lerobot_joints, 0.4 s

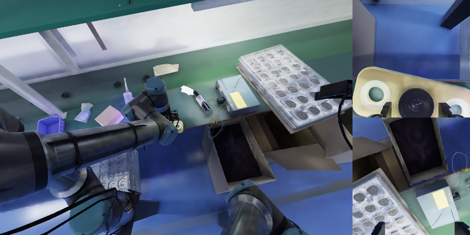R joints 44 -126 111 -95 -69 -41, 376 -370 404, 47 3 -88, 2 100 5, 88. L joints 55 -81 126 -135 -90 -55, 438 156 43, 0 0 -100, -34 94 0, 62. Camera 77 -6 749, 49 14 -86, 14 -99 -8
{"right_j1.pos": 43.8, "right_j2.pos": -125.5, "right_j3.pos": 111.4, "right_j4.pos": -94.6, "right_j5.pos": -69.2, "right_j6.pos": -40.9, "right_grip.pos": 100, "left_j1.pos": 54.7, "left_j2.pos": -81.1, "left_j3.pos": 126.1, "left_j4.pos": -135.3, "left_j5.pos": -90.0, "left_j6.pos": -55.1, "left_grip.pos": 71}

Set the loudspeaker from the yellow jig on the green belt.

{"right_j1.pos": 43.8, "right_j2.pos": -125.5, "right_j3.pos": 111.4, "right_j4.pos": -94.6, "right_j5.pos": -69.2, "right_j6.pos": -40.9, "right_grip.pos": 100, "left_j1.pos": 54.6, "left_j2.pos": -79.4, "left_j3.pos": 127.2, "left_j4.pos": -137.8, "left_j5.pos": -90.0, "left_j6.pos": -55.3, "left_grip.pos": 71}
